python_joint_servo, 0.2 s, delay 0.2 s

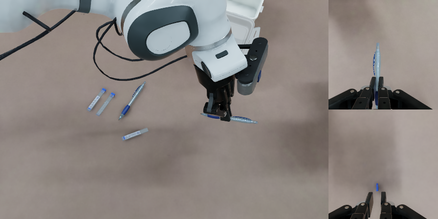R joints 34 12 -31 -148 17 156 -106, 438 -537 36, 0 0 -100, 100 4 0, 17. L joints -20 56 -54 -85 21 129 45, 308 -146 129, -31 -29 -90, -89 42 17, 8. Camera 0 -3 799, 43 -1 -90, 0 -100 1
right.servo_j([0.586, 0.208, -0.540, -2.585, 0.301, 2.724, -1.843])
right.gripper.move(0.017)
left.servo_j([-0.344, 0.971, -0.935, -1.489, 0.363, 2.245, 0.781])
left.gripper.move(0.008)

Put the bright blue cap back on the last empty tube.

right.servo_j([0.586, 0.211, -0.540, -2.582, 0.302, 2.725, -1.843])
left.servo_j([-0.529, 1.046, -0.854, -1.258, 0.508, 2.162, 0.964])
left.gripper.move(0.005)
